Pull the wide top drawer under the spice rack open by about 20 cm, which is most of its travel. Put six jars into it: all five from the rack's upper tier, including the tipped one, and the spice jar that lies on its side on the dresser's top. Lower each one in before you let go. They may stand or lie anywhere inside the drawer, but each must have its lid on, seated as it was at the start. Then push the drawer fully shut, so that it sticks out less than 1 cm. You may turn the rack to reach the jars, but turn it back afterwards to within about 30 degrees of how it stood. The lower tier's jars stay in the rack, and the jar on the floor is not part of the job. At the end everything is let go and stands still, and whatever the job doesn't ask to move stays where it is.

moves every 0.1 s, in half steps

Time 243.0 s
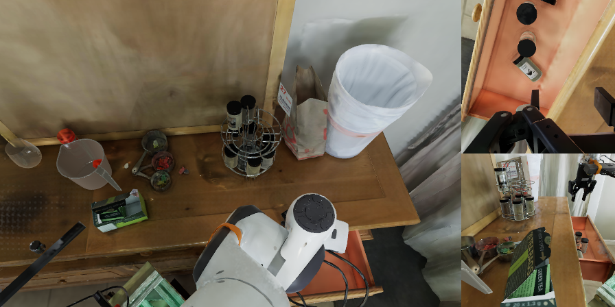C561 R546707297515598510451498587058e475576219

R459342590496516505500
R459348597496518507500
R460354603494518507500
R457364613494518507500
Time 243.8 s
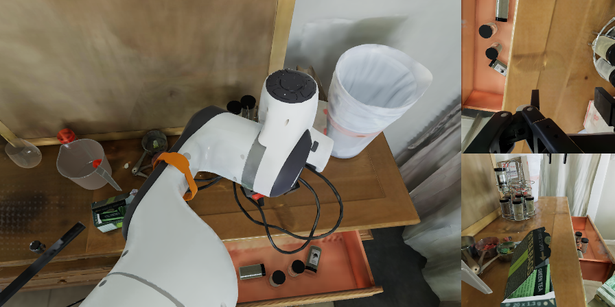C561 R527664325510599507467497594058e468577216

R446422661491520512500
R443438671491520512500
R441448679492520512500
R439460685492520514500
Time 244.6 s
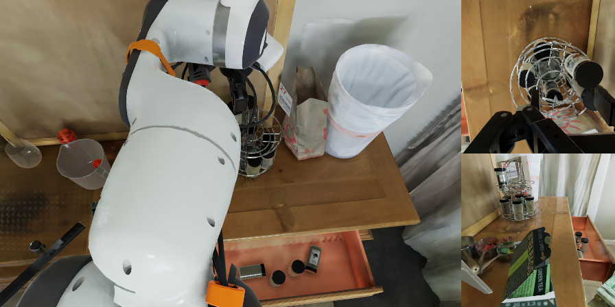C561 R502648367501600503486497599058e482580247

R495562602493510504500
R516560564493506502500
R526540540496504499500
R527518532
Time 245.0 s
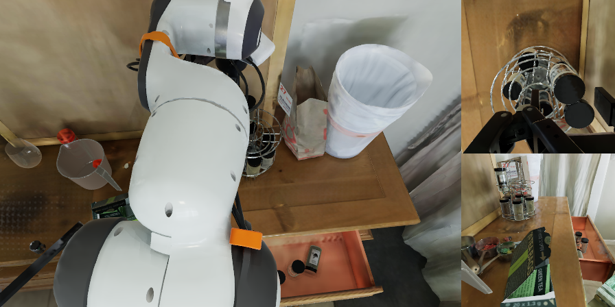C561 R500655375499600499488500599058e485584257

R524506527
R522504525
R521508522
R518512519
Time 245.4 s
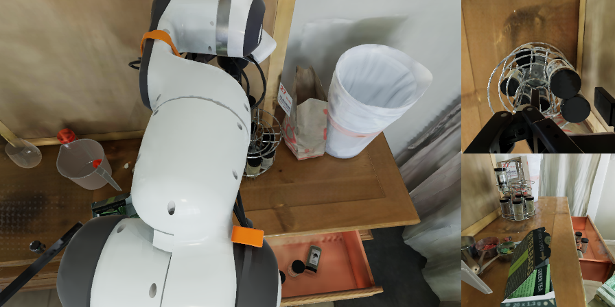C561 R501654376500600500488500599058e485584257

R512512516
R508508510
R505502505
hold
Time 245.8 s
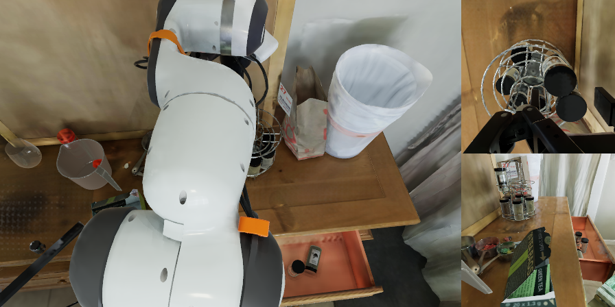C561 R503656378500600500489500599058e487586260

R499496498
R497496495
R498498493
R500500494
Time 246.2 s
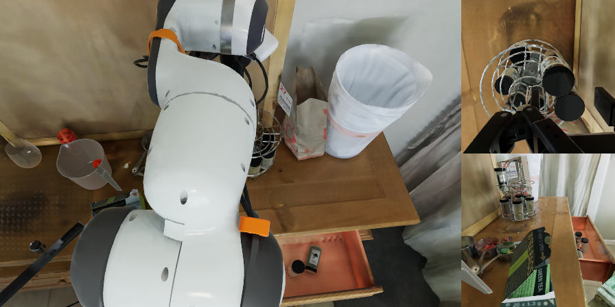C561 R503655379500600500489500599058e487586260

R500500492
R500500492
R500500494
R500500494
R501526496
R500552500
R502574501
R502586507
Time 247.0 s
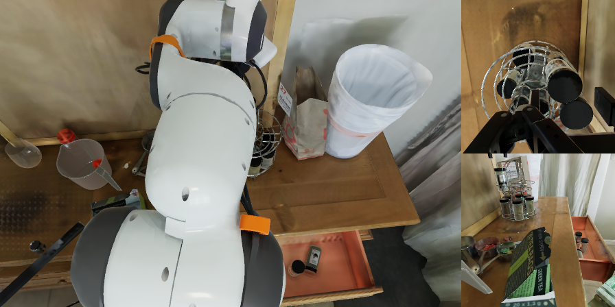C561 R502661377500600498489502599058e487586260

R502580507
R502570507
R504546507504502499460
R504526509504502499460
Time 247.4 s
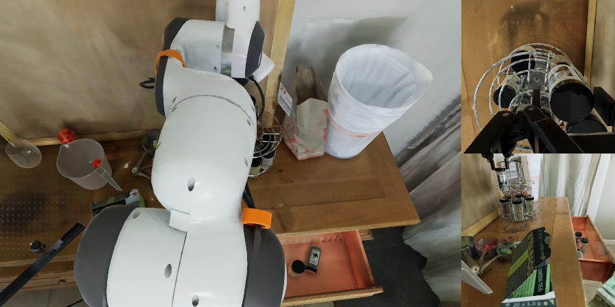C561 R502670377500600497489502599051e488586261

R505514512504502499460
R505508512506500500460
R505508512506500500460
R505508512504500499460
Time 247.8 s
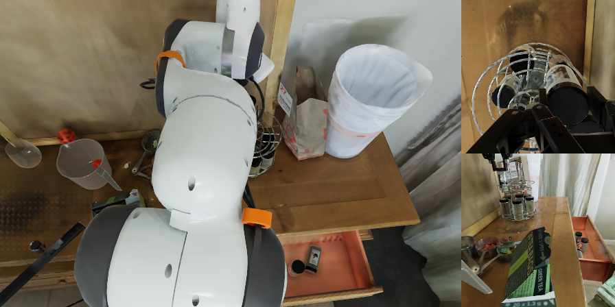C561 R502670377500600498489501599044e488586261

R504510509504500499460
R503510505
R501510502
R501510498
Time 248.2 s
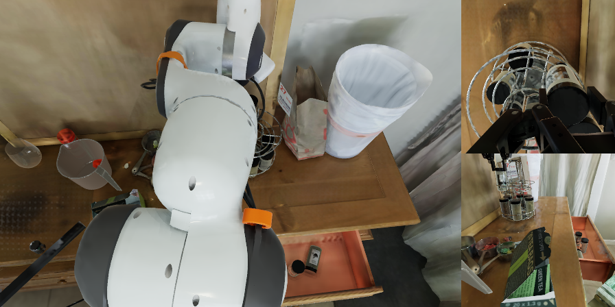C561 R503670379500600501490499599044e488586261

R499510496
R498502493
R497496489
R497482489
R497470489
R497450489
R497432489
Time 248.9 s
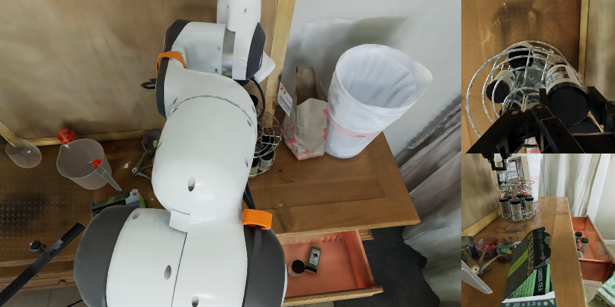C561 R503669379500600501490499599044e487586260

R495418488
R495410488
R494426490
R494446492
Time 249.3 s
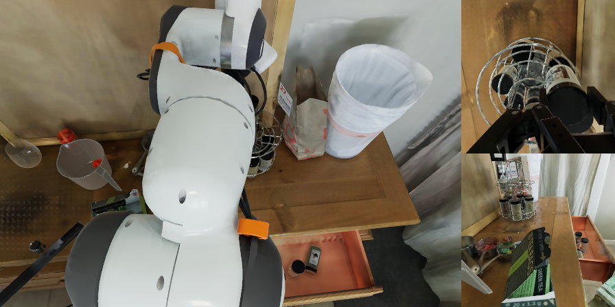C561 R504661378502600502490498599044e487585258

R491464494
R491474494495498505490
R491476494495498505490
R490478497
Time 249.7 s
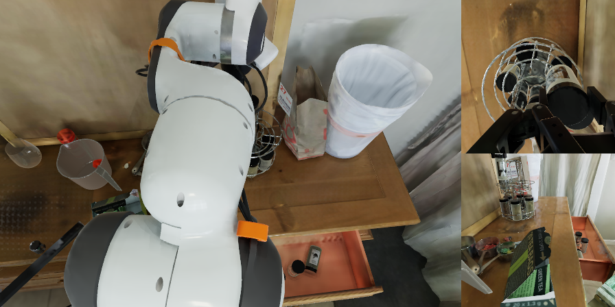C561 R504658377501600500490500600044e486585258

R491486502
R493494504
R495502505
R499506504
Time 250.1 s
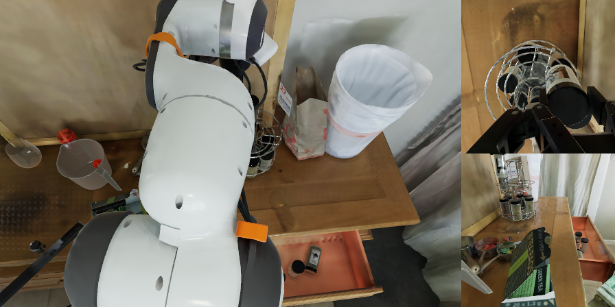C561 R502656377500600500489500599044e486585258

R501506504
R501504502
hold
hold
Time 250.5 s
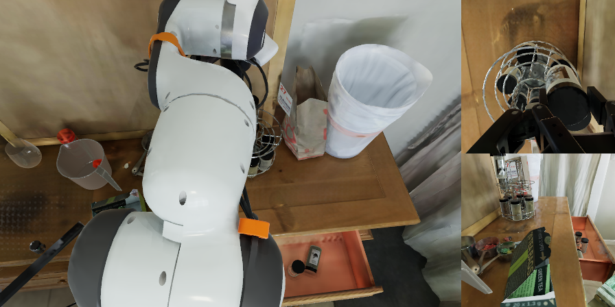C561 R502657377499600499489501599044e487585259

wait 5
R501468498
R501438498
R509390488
R520356479502496499490
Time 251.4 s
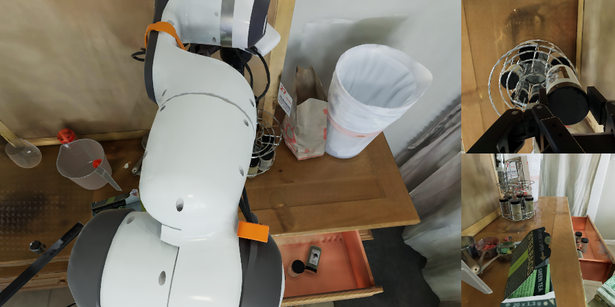C561 R503648377500600499489501599044e487585259

R552364446502488499490
R579384414502482501490
R606438384500476500490
R623482368500474500490
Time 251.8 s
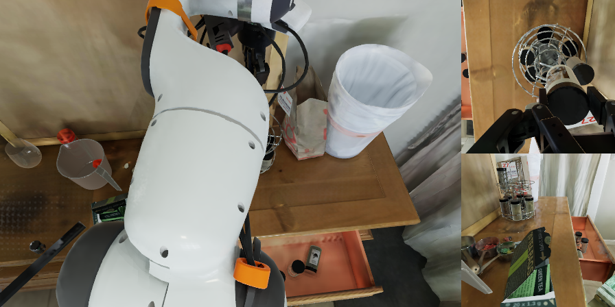C561 R515631366500600500479500598044e486582252

R624524358500472500490
R620550350498470499490
R613568352501470498490
R607578357503470497490
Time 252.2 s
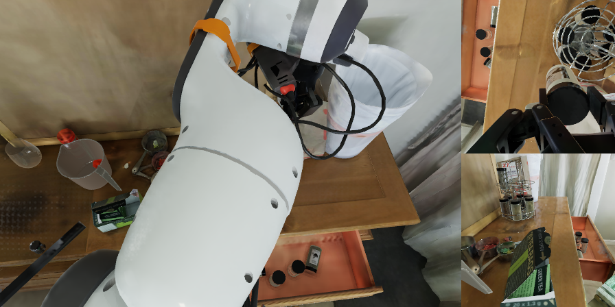C561 R535635346498600498464501593044e485579241

R602590362505470495490
R599598365505468495490
R593608370505468495490
R590616375505468495490
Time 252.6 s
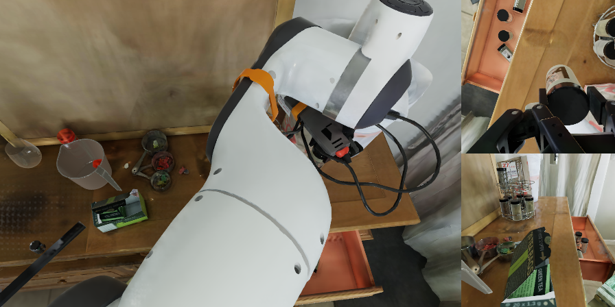C561 R550646329498600498451501587044e483577234

R586624381505470495490
R583630386505470495490
R579636391504468493490
R578640397504468493490
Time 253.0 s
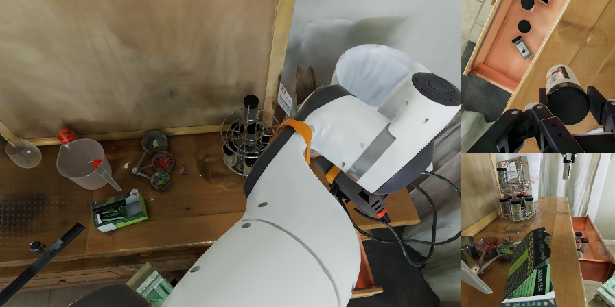C561 R566667311497600500437498578044e484577230

R577642401502468492490
R578646405500468492490
R576652411500470492490
R575658417498470491490
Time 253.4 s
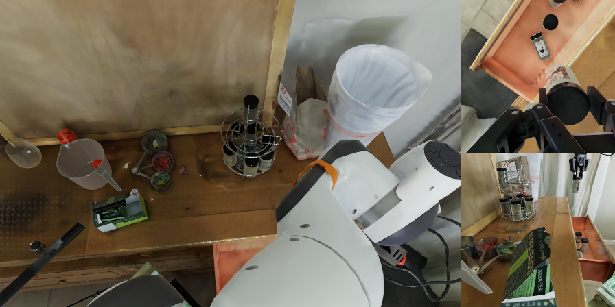C561 R577688297497600501426497568044e489578232

R568666427498474493490
R559670437498476493490
R548676453500480494490
R539678465501484496490
